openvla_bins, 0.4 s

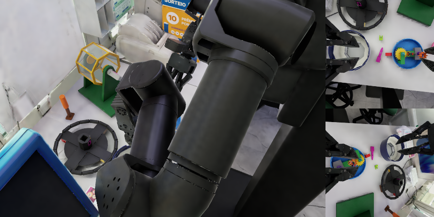R 10 -37 967, -42 86 28, -75 -51 42, 21. L -69 113 836, 2 58 82, 94 27 -22, 28. Camera 847, 0 -64 -77

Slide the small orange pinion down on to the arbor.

126 135 133 127 127 127 26 128 128 128 128 128 128 72
